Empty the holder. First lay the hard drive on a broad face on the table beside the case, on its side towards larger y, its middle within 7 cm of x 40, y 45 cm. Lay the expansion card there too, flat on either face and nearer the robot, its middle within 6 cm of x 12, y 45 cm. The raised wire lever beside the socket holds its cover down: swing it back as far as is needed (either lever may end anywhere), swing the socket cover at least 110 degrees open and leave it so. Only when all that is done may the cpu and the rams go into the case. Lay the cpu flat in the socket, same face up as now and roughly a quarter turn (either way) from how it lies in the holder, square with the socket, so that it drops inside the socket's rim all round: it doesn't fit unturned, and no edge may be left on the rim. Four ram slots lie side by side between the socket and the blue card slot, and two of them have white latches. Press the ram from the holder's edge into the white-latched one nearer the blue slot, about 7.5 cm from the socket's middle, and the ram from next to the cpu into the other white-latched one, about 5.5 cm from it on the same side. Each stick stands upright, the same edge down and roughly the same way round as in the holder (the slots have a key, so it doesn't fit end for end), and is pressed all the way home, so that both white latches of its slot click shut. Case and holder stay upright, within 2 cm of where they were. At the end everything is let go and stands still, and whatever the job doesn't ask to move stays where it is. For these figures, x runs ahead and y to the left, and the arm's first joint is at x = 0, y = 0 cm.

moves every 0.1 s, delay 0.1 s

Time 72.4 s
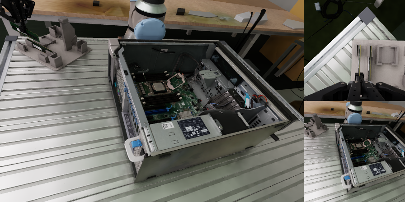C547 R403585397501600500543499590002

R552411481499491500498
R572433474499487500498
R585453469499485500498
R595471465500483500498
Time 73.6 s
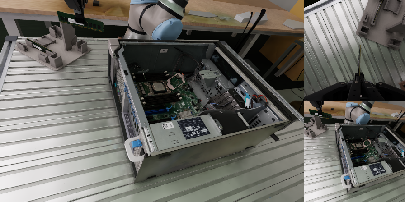C547 R466561375501600500507500600002

R606499464500481499498
R605499464500481499498
R606499463500481499498
R605500462500482500498
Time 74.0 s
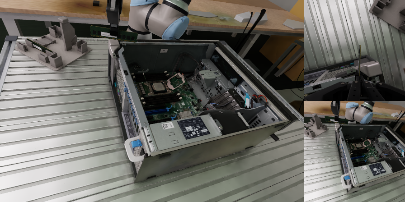C547 R491562367502600501491499600002

R605502462499482500498
R601516464499483500498
R596530466499483500498
R580553472499486500498
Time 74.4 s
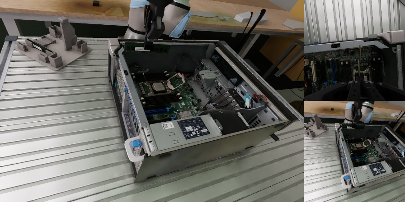C547 R516564358502600501477500597002

R565572477500489500498
R544588486500493500498
R527597492500495500498
R515589497
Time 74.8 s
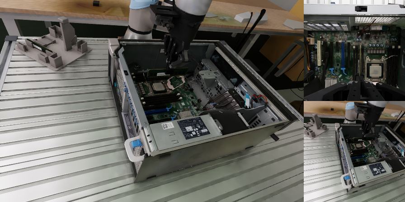C547 R531582353502600501468500595002

R507578499
R504554501
R502534501
R501518501
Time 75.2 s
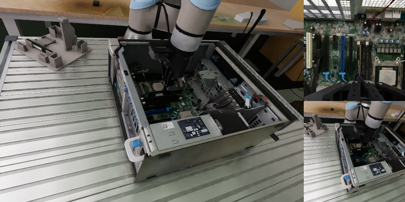C547 R532599353502600501467500594002

R500508500
R500503500
hold
hold
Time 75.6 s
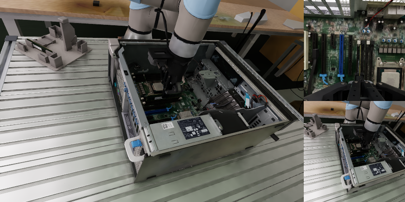C547 R532602353502600501467500594002

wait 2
R500501499
R500503499
R500504499
R500504499
R500505500
R500505500
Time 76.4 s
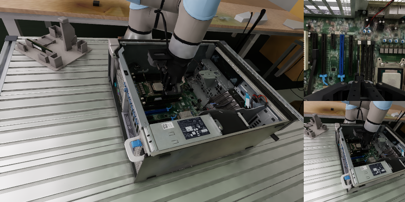C547 R532602353502600501467500594002

R500505500
R500505500
R500504500
R500503500
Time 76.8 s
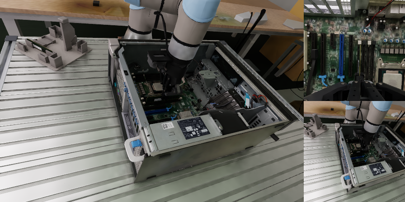C547 R532604353502600501467500594002

R501503500
R501504500
R501504500
R500504500
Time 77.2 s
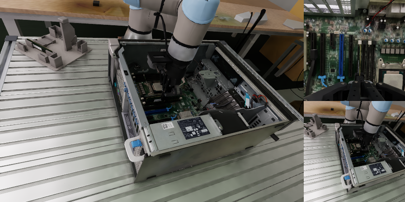C547 R533604353502600501467500594002

R500504500
R500504500
R500504500
R500504500
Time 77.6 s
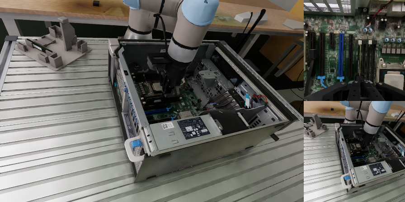C547 R533605353502600501467500594002

R500502500
hold
hold
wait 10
R500500500500500499514
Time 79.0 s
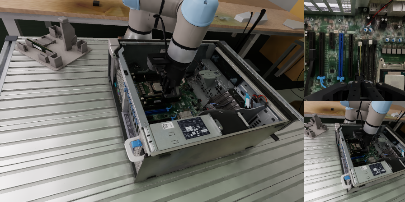C547 R533606352502600500467500594002

R500498500500500499508
R500486500500500499508
R500474500500501500508
R500451500
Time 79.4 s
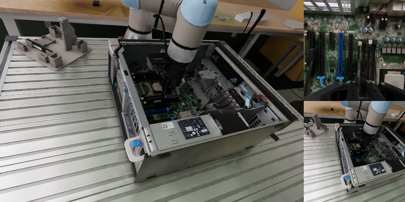C547 R533604353502600501467500594013

R499432499
R496414501
R493401503
R473405512500505500506
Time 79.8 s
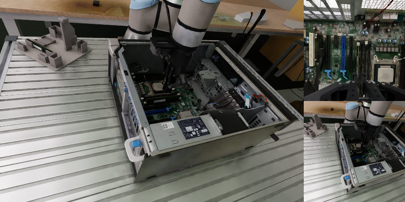C547 R532588353502600501467500595010

R454413521500508500506
R433437531500512500506
R417458538500515500506
R407476543500517500500
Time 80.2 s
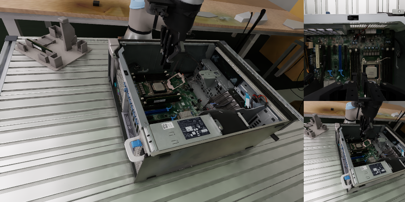C547 R520569357502600501474500597016

R401488547500518500500
R399495549500519500500
R398498549500519500500
R397499549500519501500
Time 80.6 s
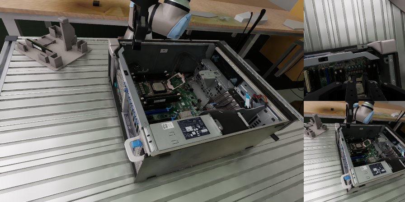C547 R496566367502600500489500599016

R397499549500519501500
R396499550500519501500
R396500550500519500500
R396500550500519500500
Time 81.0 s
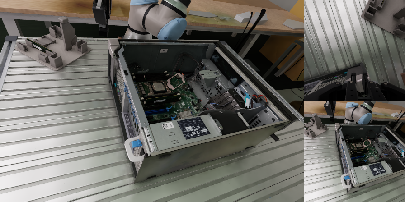C547 R470566378502600500505500600016

R396500550500519500500
R395499550500519501500
R395499550500519501500
R395504549500519501500
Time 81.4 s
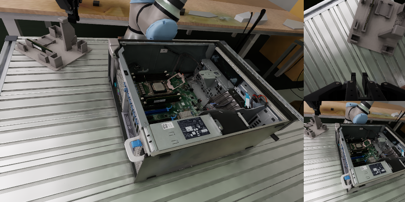C547 R445566389502600500521500598016

R396509549500519501500
R402526546500518500500
R409543543500516500500
R427563535500513500500
